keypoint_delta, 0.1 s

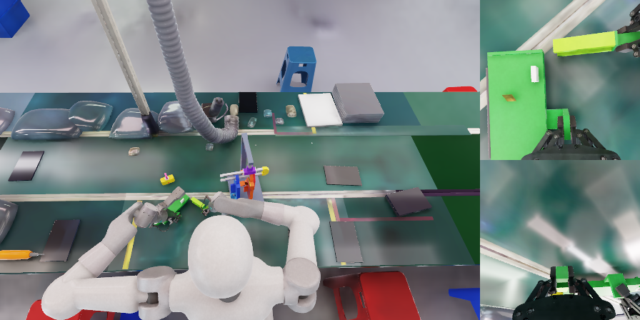R -145 1187 487, -34 90 27, -61 0 -79, 15. L -285 1189 452, 27 90 35, 79 0 -61, 8. Camera 1244, 1 84 55, 100 -2 0

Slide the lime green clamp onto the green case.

R492501502493501489511501513 L500500500494500505506500495
